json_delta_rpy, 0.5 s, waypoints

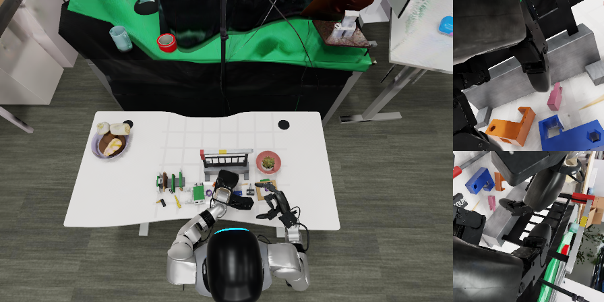R 208 -115 158, 8 99 -8, 93 -4 38, 103, tips -12 26 125, -9 147 124, -44 50 62. L 305 -15 40, 2 10 -99, -77 63 5, 65, tips -18 -48 127, -20 -126 126, -52 -47 58. Camera 1 3 1077, 42 -2 -91, -8 -100 -2

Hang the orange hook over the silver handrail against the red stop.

{"right": {"position": {"x": 0.3, "y": 0.1, "z": 0.3}}, "left": {"position": {"x": 11.6, "y": 10.3, "z": 4.7}, "rotation": {"roll": 3.0, "pitch": -3.9, "yaw": 0.8}, "grip": 0.62, "thumb": {"thumb_x": 0.0, "thumb_y": 0.3, "thumb_z": 0.0}, "index": {"index_x": -0.1, "index_y": -0.3, "index_z": 0.0}}}
